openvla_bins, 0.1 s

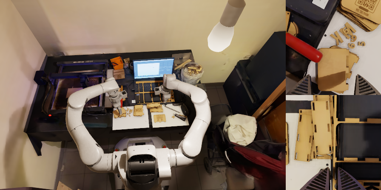R 185 55 1542, 0 52 86, -7 -85 52, 13. L -206 121 1474, 0 52 85, 53 72 -44, 79. Camera 1399, 0 -52 -86

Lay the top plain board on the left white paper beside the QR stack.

130 128 122 128 118 111 112 128 134 135 127 128 128 171
